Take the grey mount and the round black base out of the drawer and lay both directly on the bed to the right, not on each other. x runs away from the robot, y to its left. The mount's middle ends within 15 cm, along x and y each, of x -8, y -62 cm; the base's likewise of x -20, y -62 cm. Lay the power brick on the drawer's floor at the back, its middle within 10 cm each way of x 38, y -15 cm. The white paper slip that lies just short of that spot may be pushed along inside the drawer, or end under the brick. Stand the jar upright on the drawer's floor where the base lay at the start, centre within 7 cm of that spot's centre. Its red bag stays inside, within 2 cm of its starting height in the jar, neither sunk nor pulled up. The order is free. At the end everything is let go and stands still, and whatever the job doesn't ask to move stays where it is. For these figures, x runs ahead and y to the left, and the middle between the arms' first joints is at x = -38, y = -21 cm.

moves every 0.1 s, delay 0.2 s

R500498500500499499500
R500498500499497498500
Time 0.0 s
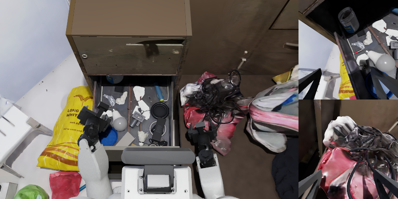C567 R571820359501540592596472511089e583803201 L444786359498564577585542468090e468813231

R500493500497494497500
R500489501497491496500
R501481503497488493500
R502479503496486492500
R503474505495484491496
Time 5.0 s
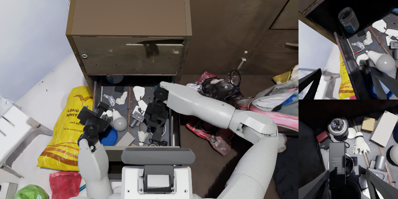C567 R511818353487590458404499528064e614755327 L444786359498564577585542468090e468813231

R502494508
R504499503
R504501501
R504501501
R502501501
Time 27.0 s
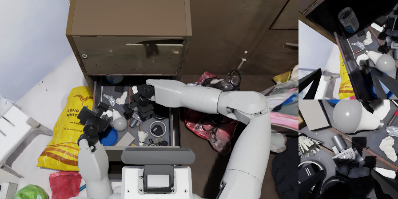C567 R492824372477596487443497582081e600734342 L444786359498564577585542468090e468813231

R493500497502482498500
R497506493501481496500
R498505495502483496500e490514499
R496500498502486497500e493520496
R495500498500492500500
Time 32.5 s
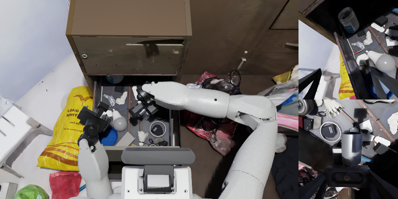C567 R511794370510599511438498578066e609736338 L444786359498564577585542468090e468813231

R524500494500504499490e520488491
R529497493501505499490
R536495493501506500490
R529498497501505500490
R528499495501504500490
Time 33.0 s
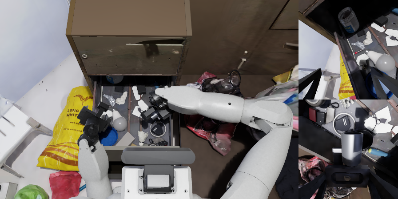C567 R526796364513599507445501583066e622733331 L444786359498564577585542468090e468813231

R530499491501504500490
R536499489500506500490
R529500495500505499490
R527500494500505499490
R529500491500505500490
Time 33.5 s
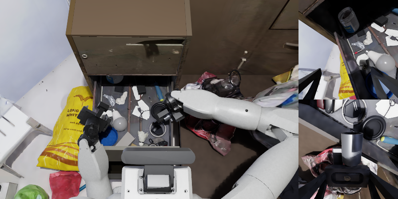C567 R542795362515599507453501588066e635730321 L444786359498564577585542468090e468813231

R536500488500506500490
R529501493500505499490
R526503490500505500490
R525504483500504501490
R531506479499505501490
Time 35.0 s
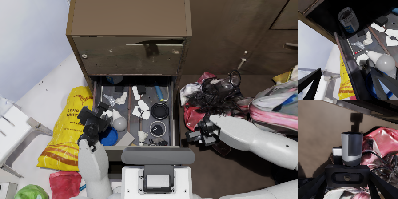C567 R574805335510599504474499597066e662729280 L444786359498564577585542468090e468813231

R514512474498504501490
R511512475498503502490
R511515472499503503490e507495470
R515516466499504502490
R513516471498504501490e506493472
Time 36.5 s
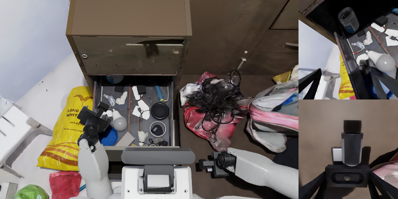C567 R589835305498600502496498600066e668724253 L444786359498564577585542468090e468813231

R501520494
R500518496499501501490
R499517497
R499514495499501501490e498509498
R500511496e499508496
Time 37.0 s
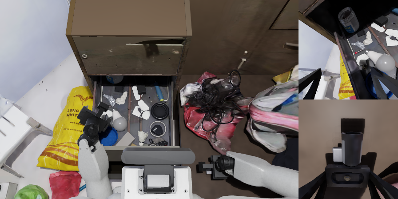C567 R590845303496600501498499600066e667728255 L444786359498564577585542468090e468813231

R500511494
R501514491
R499512492
R498508498
R498507499
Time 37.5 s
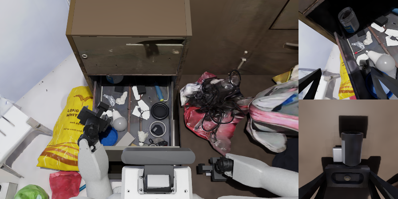C567 R591850301496600499498501600066e667731255 L444786359498564577585542468090e468813231

R499504499500500501518
R500503500501500501518
R500502499500500501513
R500501498
hold
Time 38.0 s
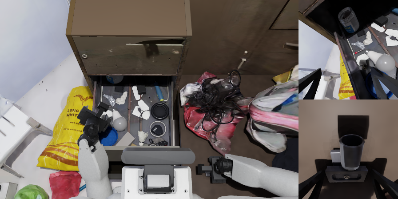C567 R590852302494600501498499600082e666731255 L444786359498564577585542468090e468813231

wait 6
R500496500
R500491500500499499500
R499481502500496499500
R497473505501494500500
R496461512503492500495
R497454513502491499495
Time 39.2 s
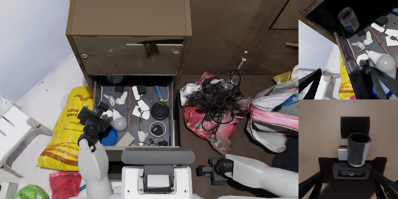C567 R590847300495600498494502600082e667729254 L444786359498564577585542468090e468813231

R493447517502489499494
R491444521503488499500
R487447527503488500500
R485453530502488500500
R480460536502488499494
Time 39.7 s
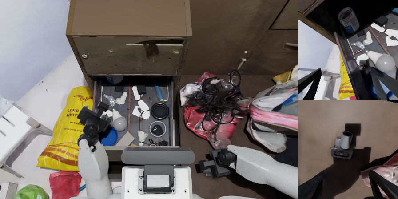C567 R586822308496600498475501597074e668723254 L444786359498564577585542468090e468813231

R476464541503488500494
R475473539503489501495
R479481535502491500500
R481485533502492499500e489525530
R485490523502494500500e492520519
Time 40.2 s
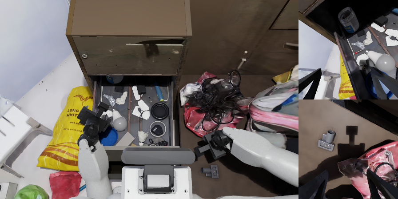C567 R577806325498600500457499590066e666728265 L444786359498564577585542468090e468813231

R484493521500494500500e490520521
R483494521498493500500
R479489529501492500500
R484488525503495500500
R484489524502495500494
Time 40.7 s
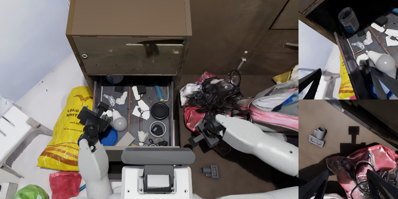C567 R570802337499600499447500585066e661736277 L444786359498564577585542468090e468813231

R481490525500493500494
R476489531501492500500
R481491522502494500500
R480492520502494500500
R478493521501493499500e484499531
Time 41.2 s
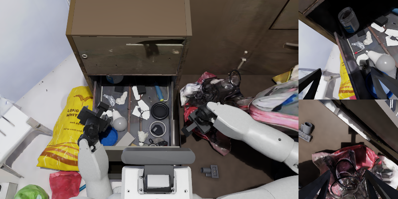C567 R560797349498600501438498578060e653741291 L444786359498564577585542468090e468813231

R471493527501492500500e479499538
R478491521502494500500
R476492519502495500494
R474496518501494500494
R466498521501492500500e475496535
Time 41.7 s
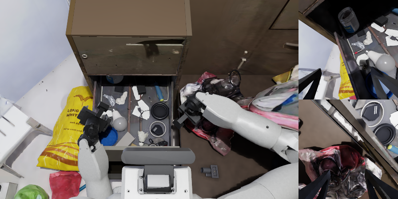C567 R551794357500600502430498572058e645742304 L444786359498564577585542468090e468813231

R474499513501494500500e483490526
R475495515502494499500
R472494521503493500500
R465499521502492500500
R473500511501495500500e481490524
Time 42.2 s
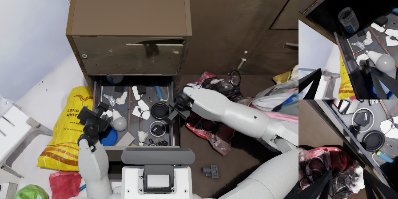C567 R539795365501600502423499564054e636742315 L444786359498564577585542468090e468813231

R476505512501494500495e481488522
R477507518501493499495
R472504524502493500500
R470514516501491500500
R474520516501491499500e475499518
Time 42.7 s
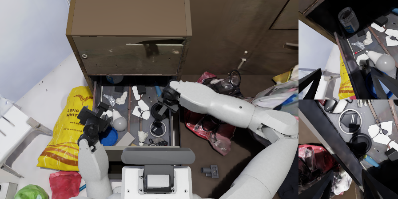C567 R526799372501600502416500554049e625741326 L444786359498564577585542468090e468813231

R478523513501492499500e477499516
R483524515501493499500
R483520514501493500500
R488522511501494499500
R492516506500496499500
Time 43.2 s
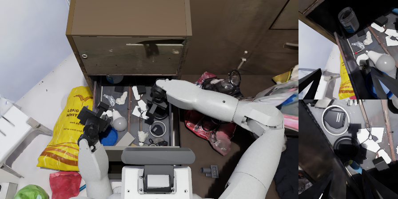C567 R516809379501600504409499542049e614743332 L444786359498564577585542468090e468813231

R494515502500497500500
R495512504500497500500e493512499
R496510505e493512498
R496512501500498500500
R495509502
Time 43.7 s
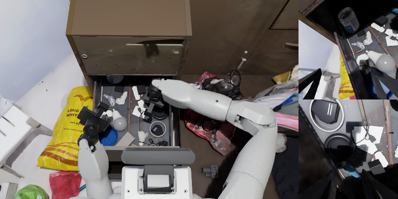C567 R513817382502600504407500536049e610746334 L444786359498564577585542468090e468813231

R497505502
R497504503500498499500
R497505503
R496505504e495508499
R498504502e497508498
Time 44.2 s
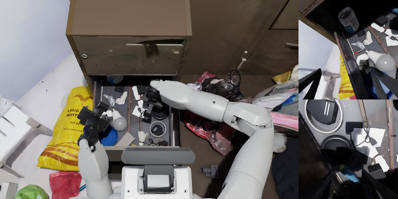C567 R512820382502600504406500534049e608749333 L444786359498564577585542468090e468813231

R499504499
hold
hold
hold
hold
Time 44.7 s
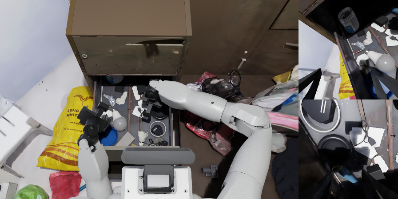C567 R511821383501600505406500533049e606751333 L444786359498564577585542468090e468813231

R500506502501501500500
R501512503500504500500
R502524504500507500500
R502535503500509501500
R502531501499508500500
R502532499499506499500e492522491
R500534502500506500500e490524490
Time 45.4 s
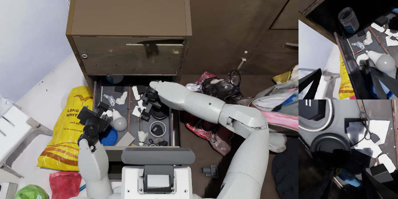C567 R512832385502600505410499543049e604756332 L444786359498564577585542468090e468813231

R499530500499505501500
R500523497
R500517498
R499512500
R499506501
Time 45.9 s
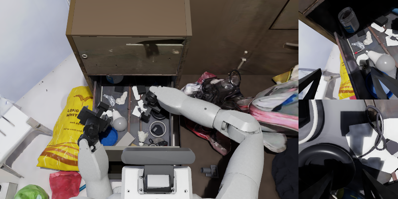C567 R513845385502600504413500549049e601763329 L444786359498564577585542468090e468813231

R499503501501500500460
R500502501501500500460
R500501499500500500466
R500502499500500500479
R500502499500500500479
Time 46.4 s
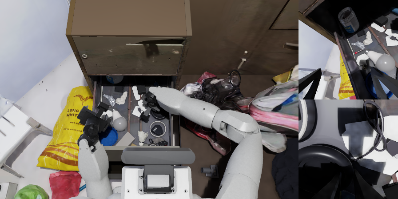C567 R512845387502600505413499549022e600763329 L444786359498564577585542468090e468813231

R501501499500500500479
hold
R501501499
R496492498
R493483498
R494470500
R496459500e506491503
R497468504e505494501
R500485506
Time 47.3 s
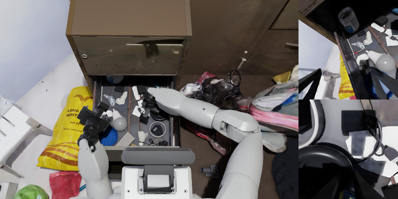C567 R510839383503600503412502547022e601763329 L444786359498564577585542468090e468813231

R501498503
hold
hold
R500498502
R500498501
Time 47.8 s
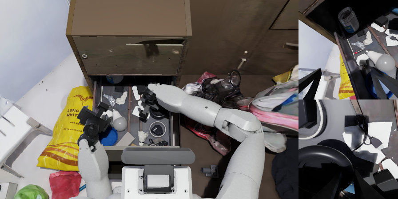C567 R510834385502600505412500548022e602761330 L444786359498564577585542468090e468813231

hold
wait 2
R500495499500501500490
R499491497500502500490
R499480495501504499490
R497469493502505499490
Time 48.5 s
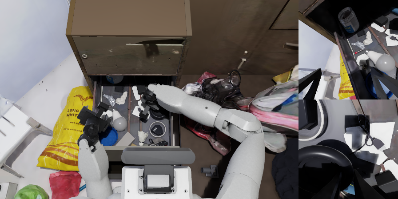C567 R511834384503600504413500550022e602760330 L444786359498564577585542468090e468813231

R495456491503507499490
R495449489503508499490
R497446486503509499490e510470511
R500445485503510499490e511464513
R511449487504511498490
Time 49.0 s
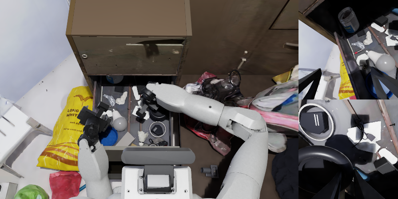C567 R509814378506600507421501562022e606754332 L444786359498564577585542468090e468813231

R520459486504511498490
R528474486502510499490e529469496
R533485486501509499490e532469493
R533488490501508498490
R532487494502507500490
